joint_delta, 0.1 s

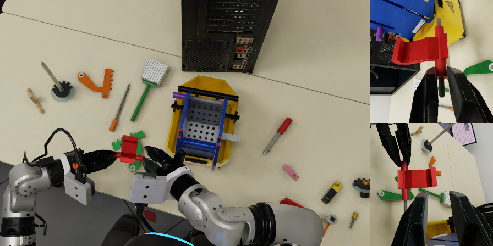R joints -77 -40 49 -47 52 66 -5, 237 95 205, 42 79 -44, 72 -1 69, 22. L joints 8 41 29 -11 -5 -42 -68, 226 181 131, 59 -72 -36, -55 -3 -84, 12. Camera 81 -28 942, 31 10 -95, 30 -96 0

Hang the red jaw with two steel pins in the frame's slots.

R492502511508511494480499 L475510496499495463496488
